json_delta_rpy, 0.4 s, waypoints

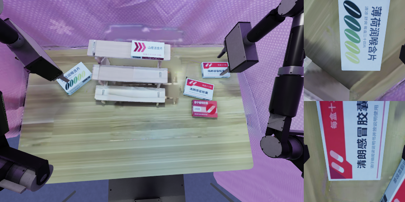R 586 -352 69, 0 0 -100, -100 2 0, 81. L 529 310 139, -1 1 -100, 75 66 0, 81. Camera 309 -3 595, 21 -5 -98, -4 -100 5

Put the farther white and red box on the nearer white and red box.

{"right": {"position": {"x": 1.8, "y": -1.9, "z": -48.7}, "rotation": {"roll": 0.0, "pitch": 0.0, "yaw": 0.8}}, "left": {"position": {"x": -0.1, "y": 0.1, "z": 0.0}, "grip": 1.00}}
